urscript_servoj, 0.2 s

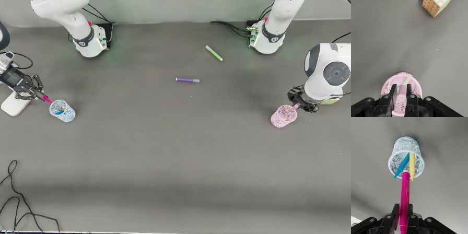R joints 22 -24 -47 -152 23 139 82, 427 -594 221, 28 49 -83, -87 50 0, 14. L joints 58 0 -59 -138 13 130 -147, 456 548 162, -12 17 -98, 68 73 5, 17. Camera 832 34 1057, -34 -4 -94, -1 100 -4
servoj([0.3858, -0.4212, -0.8180, -2.6541, 0.4002, 2.4187, 1.4326]) # right
rq_move(212) # right
servoj([1.0131, -0.0074, -1.0229, -2.4094, 0.2213, 2.2708, -2.5621]) # left
rq_move(206) # left

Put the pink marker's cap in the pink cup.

servoj([0.3860, -0.4123, -0.8170, -2.6502, 0.3978, 2.4261, 1.4302]) # right
rq_move(255) # right
servoj([1.0219, 0.0574, -1.0326, -2.3887, 0.2269, 2.2727, -2.5312]) # left
rq_move(255) # left
